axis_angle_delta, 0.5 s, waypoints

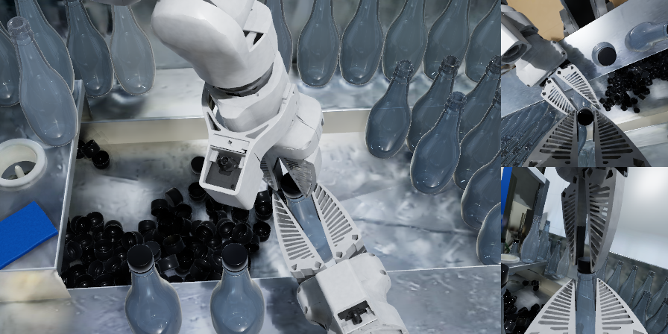R 496 -66 267, 96 29 -2, 28 -91 30, 35. L 479 -57 319, 17 -24 -96, 43 89 -15, 28. Camera 20 17 981, 59 -3 -81, -6 -100 0

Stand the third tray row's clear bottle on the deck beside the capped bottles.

right rotation: 0.64 -0.50 0.59 0.4; gripper: 0.0
left position: 0.2 0.0 0.0; rotation: 0.18 -0.24 -0.95 35.2; gripper: 2.5
